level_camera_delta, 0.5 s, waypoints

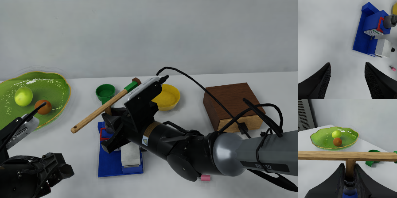R -97 418 357, -72 27 64, 67 0 75, 14. L -190 442 219, 32 83 47, 81 -49 33, 53. Camera 540, -2 72 69, 100 3 0

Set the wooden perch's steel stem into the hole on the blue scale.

R500510500499500500486 L500500500500500500501
